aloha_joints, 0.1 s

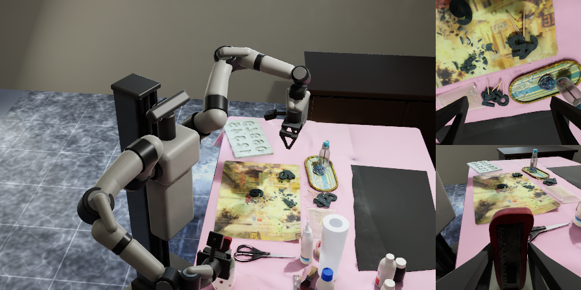R joints -61 77 -78 -98 64 -34 -82, 375 -162 137, -23 94 -25, 97 24 0, 37. L joints -44 121 -26 -117 -23 -82 -43, 299 392 211, 0 1 -100, -22 98 0, 89. Torso joints 440. Base. Camera 1006 -1074 1285, -48 67 -56, 81 58 0
[-0.765, 2.115, -0.447, -2.047, -0.395, -1.426, -0.753, 0.99, -1.065, 1.352, -1.366, -1.709, 1.123, -0.585, -1.430, 0.41, 0.440, 0.000, 0.000, 0.000]

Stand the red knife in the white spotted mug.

[-0.765, 2.115, -0.447, -2.047, -0.395, -1.426, -0.753, 0.99, -1.065, 1.352, -1.366, -1.708, 1.121, -0.587, -1.427, 0.64, 0.440, 0.000, 0.000, 0.000]
